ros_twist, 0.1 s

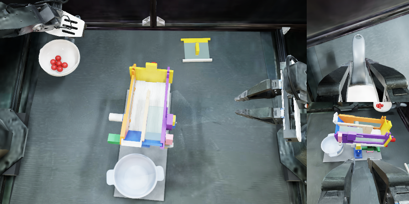R 29 -192 306, 8 87 -48, 100 -8 1, 20. L 327 245 130, 49 -11 -87, -26 -97 -2, 22. Camera -173 -23 868, 35 2 -94, 2 -100 -1

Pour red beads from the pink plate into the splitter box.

right_twist: {linear: {x: 0.000, y: 0.000, z: 0.000}, angular: {x: 0.00, y: 0.00, z: 0.00}}
right_gripper: {position: 0.021}
left_twist: {linear: {x: -0.085, y: -0.152, z: 0.124}, angular: {x: 0.03, y: 0.03, z: -0.42}}
left_gripper: {position: 0.000}
